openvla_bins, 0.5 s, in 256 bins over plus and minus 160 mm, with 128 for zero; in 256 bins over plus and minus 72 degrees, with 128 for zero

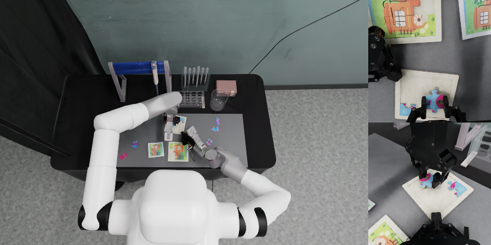R -7 63 1237, -57 -45 68, 77 -59 25, 0. L -68 3 1245, -1 38 93, -100 -4 0, 28. Camera 1186, 1 -38 -93

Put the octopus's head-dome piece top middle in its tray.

128 128 128 128 128 128 0 160 135 135 128 132 137 79
